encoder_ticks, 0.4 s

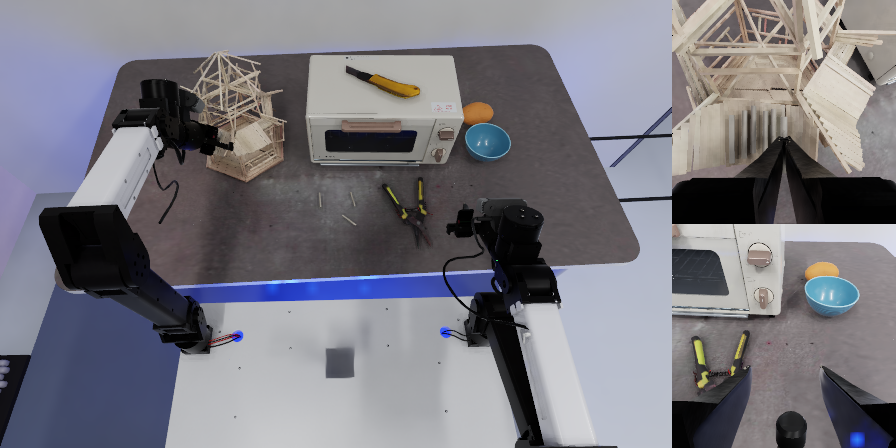R joints 0 17 19 -27 -1 0, 230 -304 148, 88 0 -48, 0 -100 0, 55. L joints 1 90 73 -38 15 19, 406 269 178, 57 -25 -78, -39 -92 1, 3. Camera -176 5 847, 47 -1 -88, -3 -100 -1
2043,2244,2261,1736,2041,2047,55,2064,3069,2881,1617,2224,2269,3

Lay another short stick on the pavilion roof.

2043,2244,2261,1736,2041,2047,56,2064,3068,2885,1624,2232,2267,0
